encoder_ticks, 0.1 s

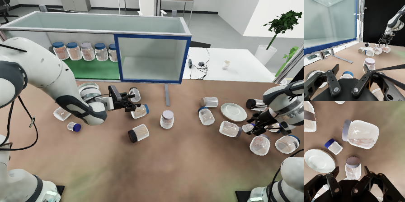R joints -14 -13 4 -164 44 152 64, 367 -561 112, 16 29 -94, -91 41 -3, 88. L joints -62 15 30 -140 -144 124 157, 489 114 194, 47 -85 -25, -87 -49 1, 87. Camera -144 34 822, 71 -1 -71, 2 -100 3
1890,1905,2095,177,2548,3781,2779,88,1344,2214,2384,459,406,3463,3838,87

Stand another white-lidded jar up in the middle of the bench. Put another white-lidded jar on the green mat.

1890,1905,2095,177,2548,3781,2779,88,1318,2269,2372,496,399,3436,3827,88
